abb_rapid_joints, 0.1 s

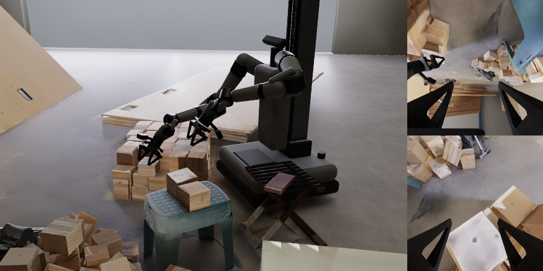R joints -25 11 -20 -72 25 43 -4, 635 -97 229, 63 28 -72, 34 -94 -6, 90. L joints -67 64 -71 -118 -73 -26 -41, 471 155 410, 60 -8 -80, 12 99 -1, 89. Camera 972 1779 1050, -31 -89 -34, -95 33 0
T_ROB_R: MoveAbsJ [-25.2,10.8,-20.4,-71.8,24.5,42.7,-3.6], vmax, fine, tool0;
T_ROB_R: g_MoveTo 90.0;
T_ROB_L: MoveAbsJ [-66.6,64.2,-70.6,-118.1,-72.9,-26.4,-40.6], vmax, fine, tool0;
T_ROB_L: g_MoveTo 88.9;

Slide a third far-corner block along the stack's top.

T_ROB_R: MoveAbsJ [-30.3,13.9,-25.2,-70.4,21.0,45.1,-10.3], vmax, fine, tool0;
T_ROB_L: g_MoveTo 89.5;
